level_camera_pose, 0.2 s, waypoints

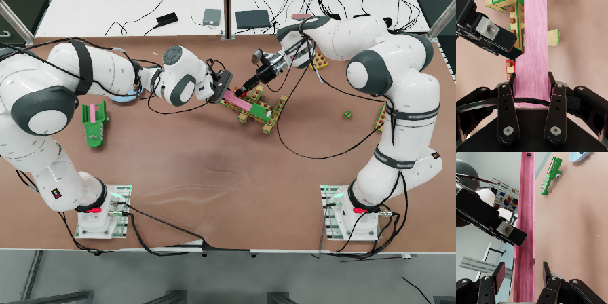R 26 889 688, -82 26 -50, -2 87 49, 55. L -30 881 680, 44 87 24, -46 45 -77, 43. Camera 1087, -2 91 42, 100 2 0
R507722422418526450498587549055 L493720420544587524454545423043

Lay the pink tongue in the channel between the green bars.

R503723422415525454499587549055 L493720420544587524454545424003
